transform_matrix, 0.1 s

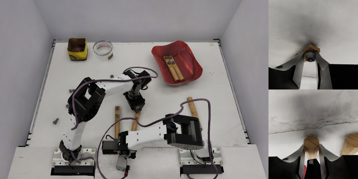R 92 27 21, 26 -7 -96, 23 97 -1, 27. L 243 -3 32, 3 -4 -100, 43 -90 5, 25. Camera -164 18 978, 49 0 -87, -1 -100 0
right matrix: -0.938 0.229 0.260 0.092 0.219 0.973 -0.067 0.027 -0.268 -0.006 -0.963 0.021; gripper: 0.027
left matrix: 0.901 0.433 0.027 0.243 0.434 -0.900 -0.040 -0.003 0.007 0.048 -0.999 0.032; gripper: 0.025

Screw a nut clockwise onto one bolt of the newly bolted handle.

right matrix: -0.941 0.226 0.251 0.091 0.216 0.974 -0.068 0.026 -0.260 -0.010 -0.966 0.019; gripper: 0.000
left matrix: 0.916 0.401 0.027 0.239 0.402 -0.914 -0.058 -0.003 0.001 0.064 -0.998 0.038; gripper: 0.000
